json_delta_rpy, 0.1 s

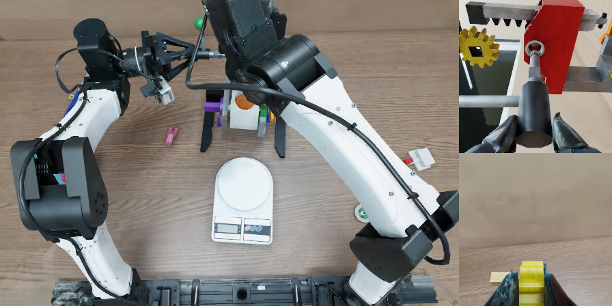R 475 -21 386, 90 -10 -42, -11 -99 -1, 16. L 482 102 279, 16 -99 -1, -4 0 -100, 22. Camera 65 26 792, 35 0 -94, -3 -100 -1

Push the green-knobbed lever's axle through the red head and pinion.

{"right": {"position": {"x": -0.4, "y": -0.4, "z": -1.3}, "rotation": {"roll": -0.3, "pitch": -0.4, "yaw": 0.0}, "grip": 0.14}, "left": {"grip": 0.00}}
